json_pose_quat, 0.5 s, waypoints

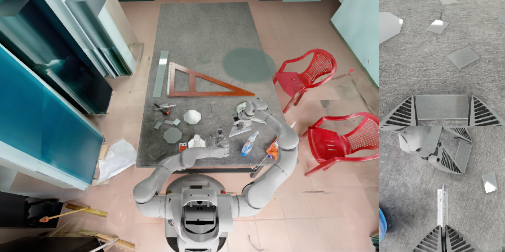R 616 -319 165, 14 5 -99, 93 33 15, 2. L 641 -166 17, 71 4 -70, 5 -100 0, 73. Camera -167 25 1407, 54 1 -84, 0 -100 -2
{"right": {"position": [0.616, -0.319, 0.165], "rotation": [0.043, 0.575, 0.814, 0.064], "gripper": 0.002}, "left": {"position": [0.641, -0.166, 0.017], "rotation": [0.010, -0.922, -0.024, -0.385], "gripper": 0.073}}

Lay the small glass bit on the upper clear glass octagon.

{"right": {"position": [0.615, -0.319, 0.165], "rotation": [0.044, 0.575, 0.814, 0.064], "gripper": 0.000}, "left": {"position": [0.640, -0.166, 0.017], "rotation": [0.008, -0.925, -0.021, -0.379], "gripper": 0.030}}
